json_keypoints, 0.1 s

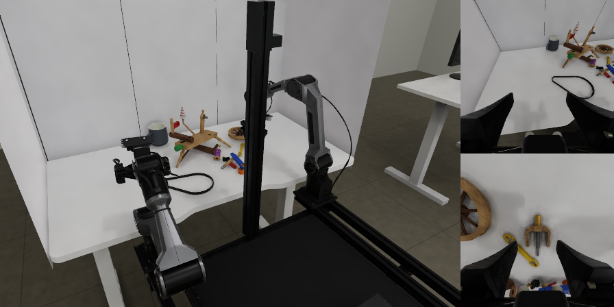R 345 -242 48, 1 -4 -100, -97 -25 0, 70. L 111 295 190, 84 -6 -54, -10 -99 -4, 100. Camera -711 420 705, 77 -40 -50, -46 -89 0
{"right": {"points": [344.0, -237.1, 167.5, 388.9, -230.9, 47.5, 301.8, -253.9, 47.6]}, "left": {"points": [10.9, 302.1, 255.2, 105.5, 235.4, 187.5, 117.3, 354.5, 192.7]}}

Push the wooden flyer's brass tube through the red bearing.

{"right": {"points": [344.4, -237.1, 161.9, 390.1, -230.9, 42.1, 301.8, -253.7, 42.0]}, "left": {"points": [10.9, 302.1, 255.2, 105.5, 235.4, 187.6, 117.4, 354.5, 192.7]}}
